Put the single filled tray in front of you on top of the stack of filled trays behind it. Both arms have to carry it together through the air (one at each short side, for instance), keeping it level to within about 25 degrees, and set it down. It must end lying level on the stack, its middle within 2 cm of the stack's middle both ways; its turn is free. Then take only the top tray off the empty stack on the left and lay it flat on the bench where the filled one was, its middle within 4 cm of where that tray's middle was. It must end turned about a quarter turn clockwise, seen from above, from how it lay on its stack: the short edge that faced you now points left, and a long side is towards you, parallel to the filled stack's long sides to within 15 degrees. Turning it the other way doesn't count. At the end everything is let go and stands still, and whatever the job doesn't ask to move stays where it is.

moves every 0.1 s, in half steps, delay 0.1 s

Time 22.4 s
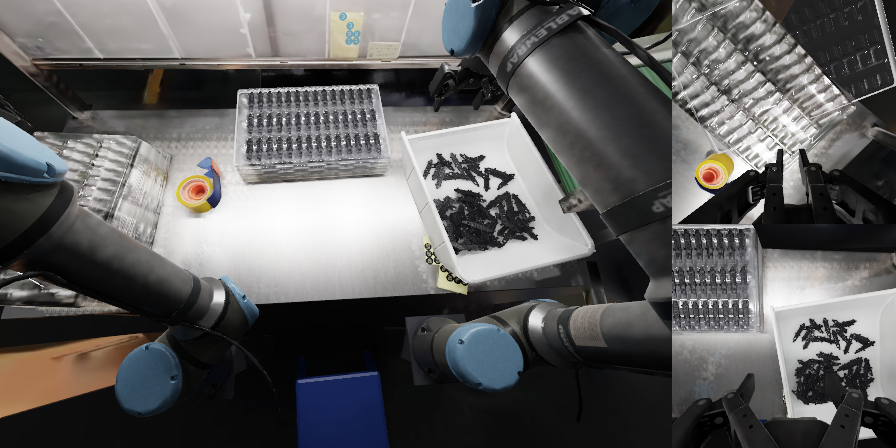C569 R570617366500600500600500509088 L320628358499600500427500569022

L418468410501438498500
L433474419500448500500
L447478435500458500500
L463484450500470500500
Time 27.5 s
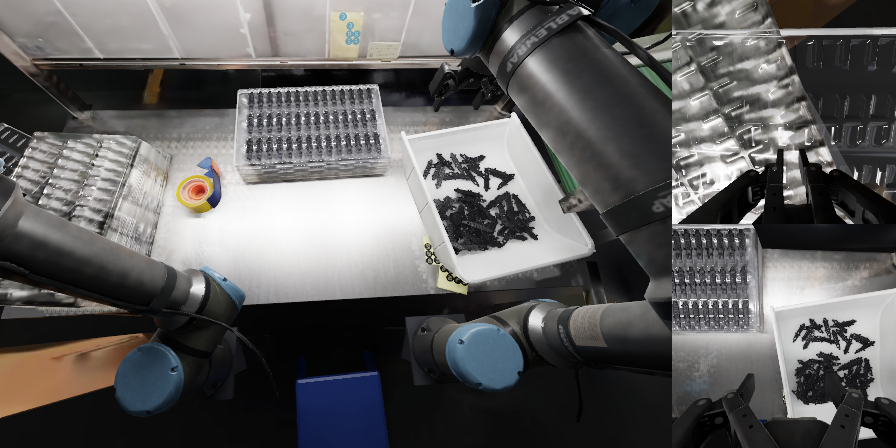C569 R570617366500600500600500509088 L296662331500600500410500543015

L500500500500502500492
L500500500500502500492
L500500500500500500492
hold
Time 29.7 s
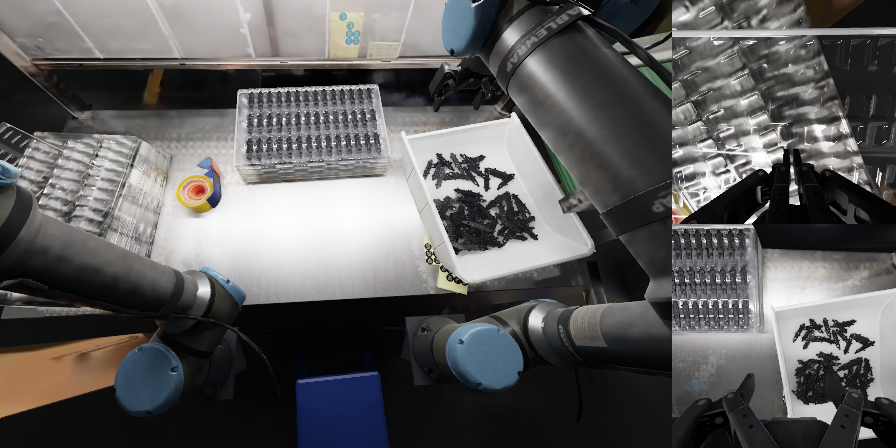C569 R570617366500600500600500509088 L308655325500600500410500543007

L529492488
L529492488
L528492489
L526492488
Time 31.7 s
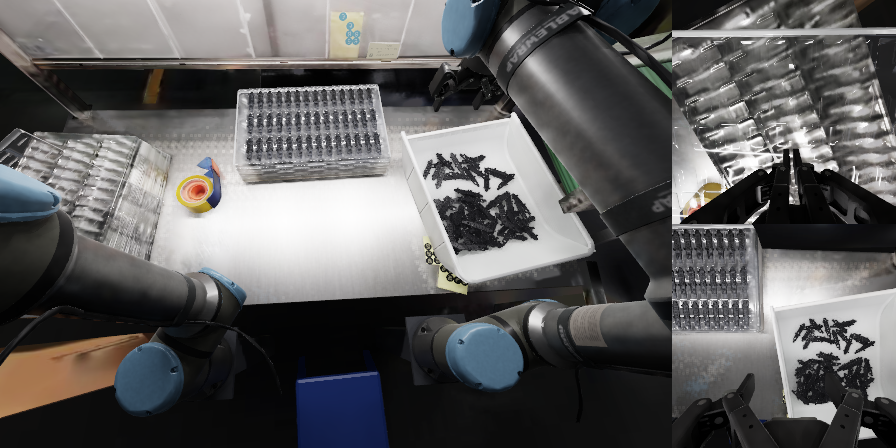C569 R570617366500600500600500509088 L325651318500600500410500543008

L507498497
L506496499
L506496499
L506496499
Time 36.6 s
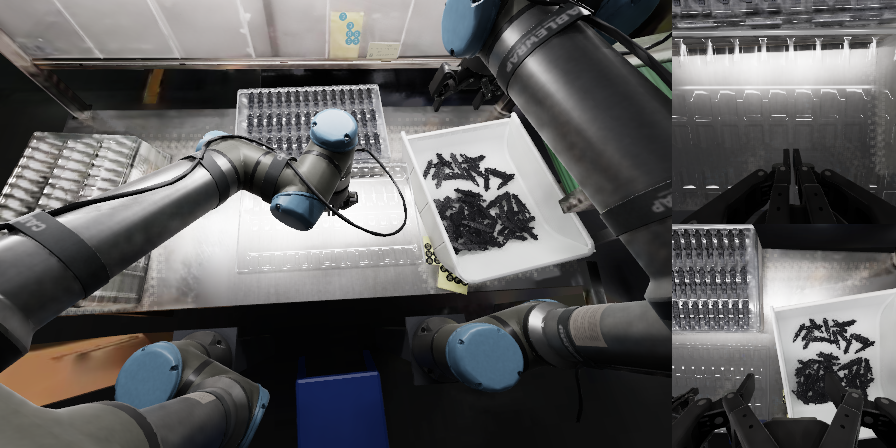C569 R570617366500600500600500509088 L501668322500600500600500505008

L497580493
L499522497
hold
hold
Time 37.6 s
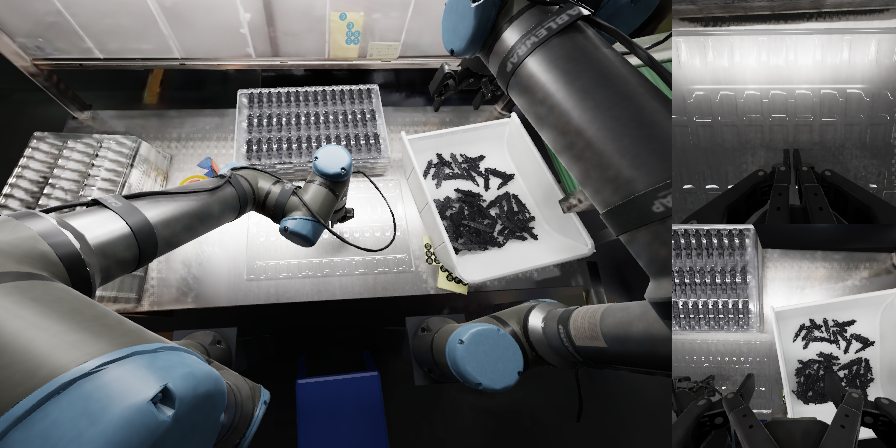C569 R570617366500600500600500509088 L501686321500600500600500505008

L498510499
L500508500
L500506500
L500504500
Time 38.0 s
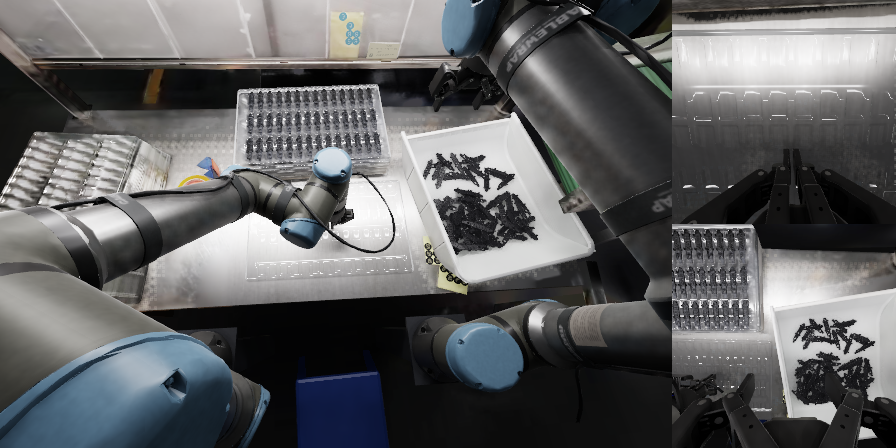C569 R570617366500600500600500509088 L501688321500600500600500505008

hold
L500502500500500500515
L500500500500500500515
L500500500500500500515
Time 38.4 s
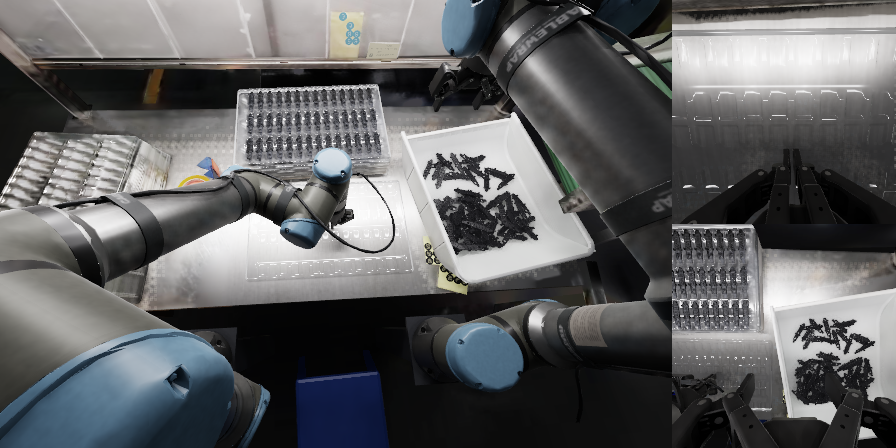C569 R570617366500600500600500509088 L501688321500600500600500505012

L500498500500500500506
L500488500
L500478500
L502468501
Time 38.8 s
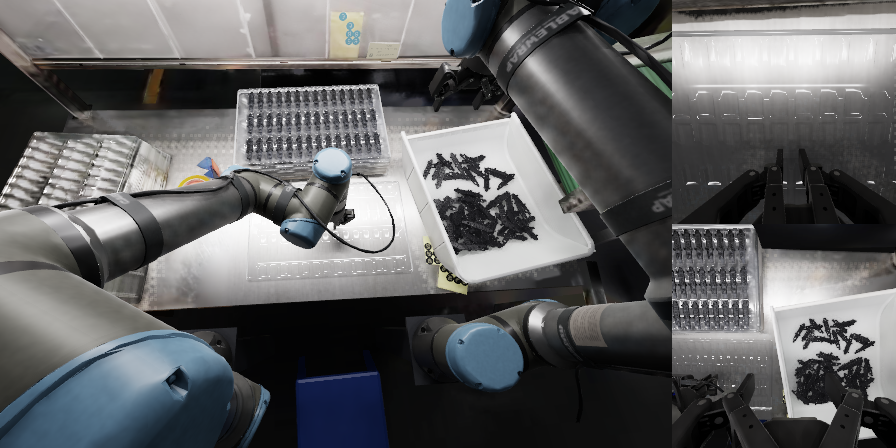C569 R570617366500600500600500509088 L500687321500600500600500505022

L501468503
L501468503500500500540
L501468503500500500540
L501478503500500500540
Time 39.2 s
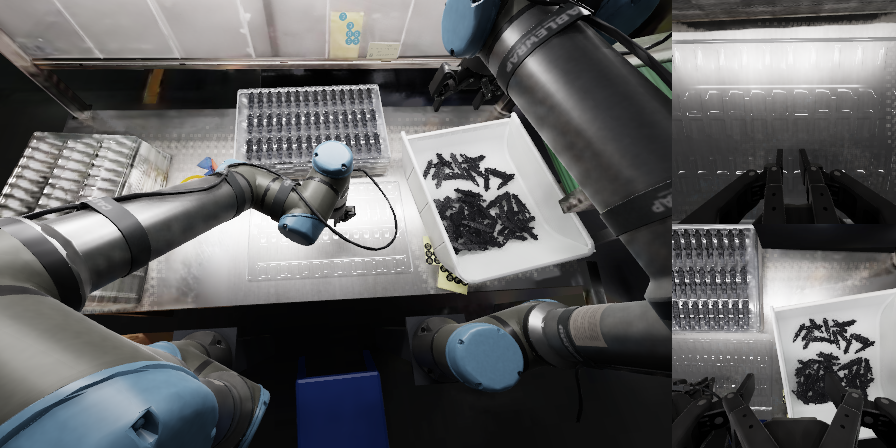C569 R570617366500600500600500509088 L500682321500600500600500505030

L501488503500500500540
L501498503500500500538
L501498503500500500525
L499498502501500498512
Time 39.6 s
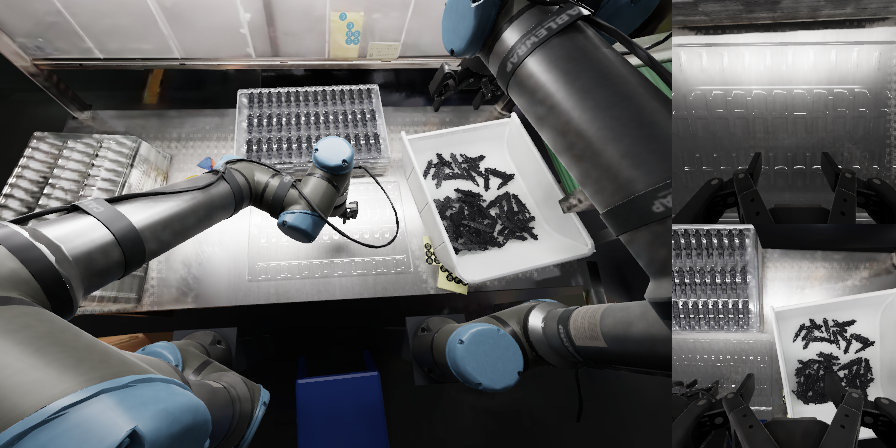C569 R570617366500600500600500509088 L501680321500600499600500505081

hold
hold
hold
hold
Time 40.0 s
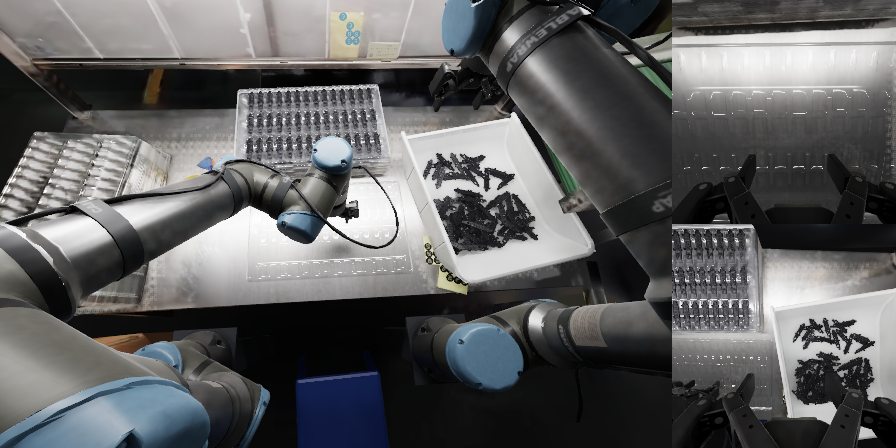C569 R570617366500600500600500509088 L501680321500600500600500505087

L501480503
L504432509
L506370513
L503330507
L499332494
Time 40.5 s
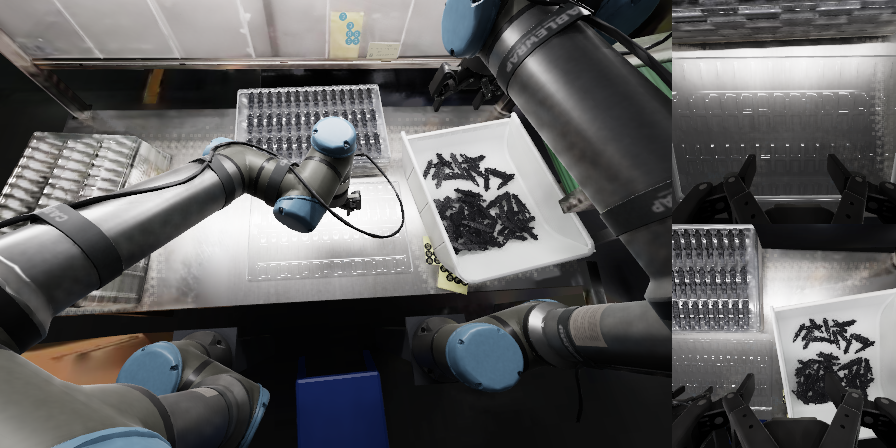C569 R570617366500600500600500509088 L501665323500600500600500505087

L495378490
L497442493
L499486497
hold
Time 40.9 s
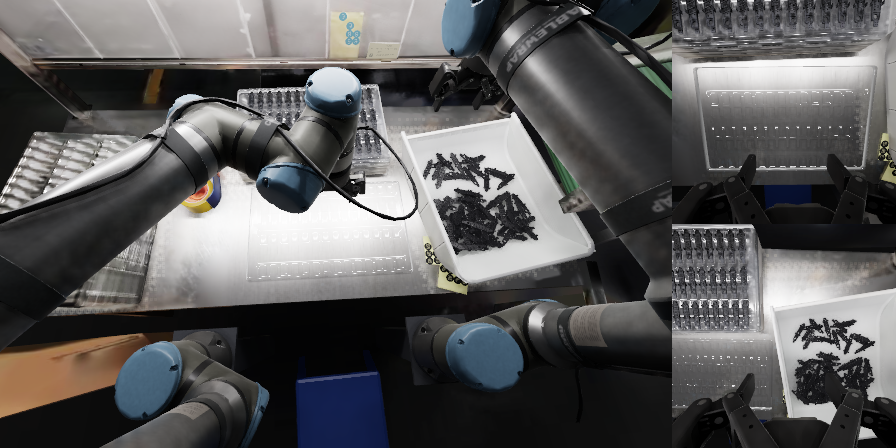C569 R570617366500600500600500509088 L501646321500600500600500505087

hold
hold
hold
hold
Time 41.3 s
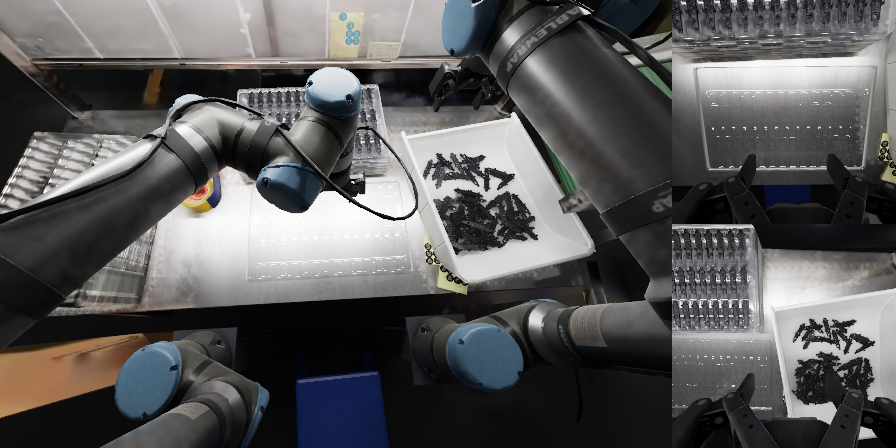C569 R570617366500600500600500509088 L501646321500600500600500505087

hold
hold
hold
hold
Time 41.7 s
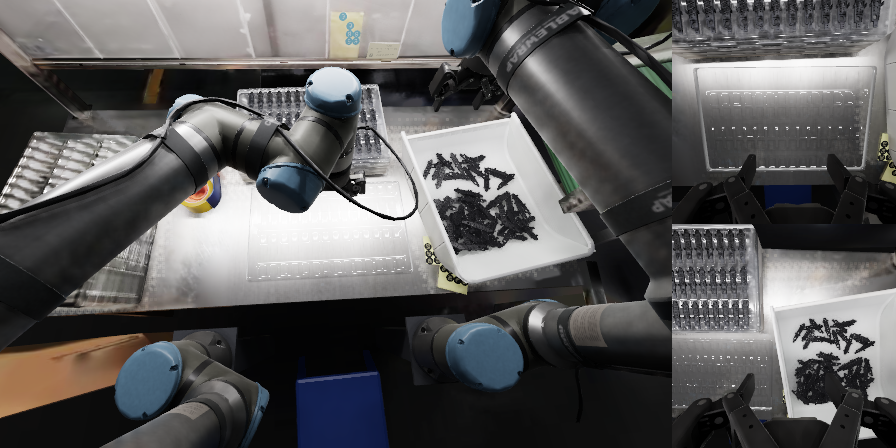C569 R570617366500600500600500509088 L501646321500600500600500505087

hold
hold
hold
hold
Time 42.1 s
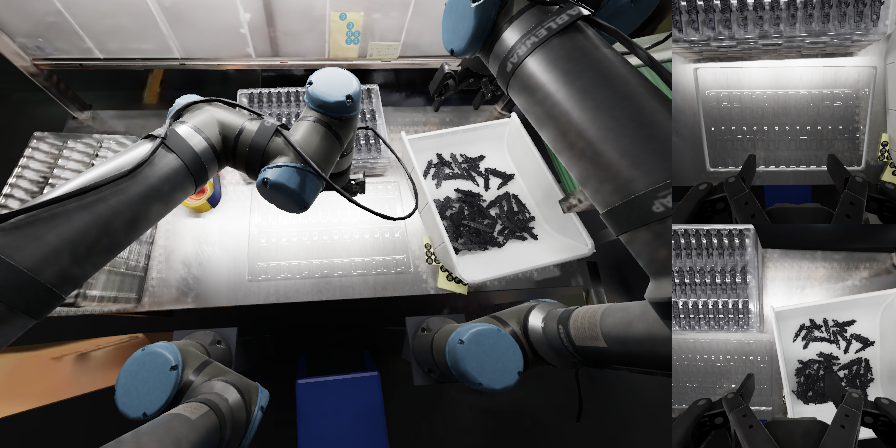C569 R570617366500600500600500509088 L501646321500600500600500505087

done
